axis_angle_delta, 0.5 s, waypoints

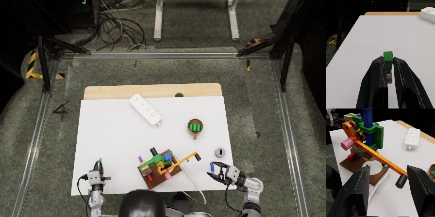R 197 -240 218, 44 86 -24, 89 -46 0, 42. L 247 260 113, 96 10 -24, 10 -99 -3, 10. Camera 65 -42 1196, 38 0 -92, -3 -100 -1

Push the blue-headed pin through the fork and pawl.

right position: 0.0 0.0 0.0; gripper: 4.3
left position: -4.9 -2.2 6.3; rotation: 0.13 -0.41 -0.90 18.6; gripper: 0.0
